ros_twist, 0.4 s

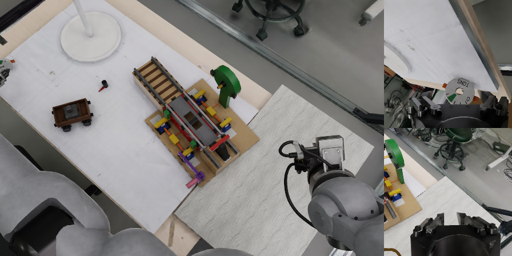R 469 -5 246, 55 29 -78, 67 -71 21, 24. L 131 864 61, 67 51 -54, -74 51 -44, 87. Camera 91 35 1016, 29 24 -93, 64 -77 0

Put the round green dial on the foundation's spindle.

right_twist: {linear: {x: 0.000, y: 0.000, z: 0.000}, angular: {x: 0.00, y: 0.00, z: 0.00}}
right_gripper: {position: 0.025}
left_twist: {linear: {x: -0.019, y: 0.022, z: -0.001}, angular: {x: 0.00, y: -0.14, z: 0.13}}
left_gripper: {position: 0.088}
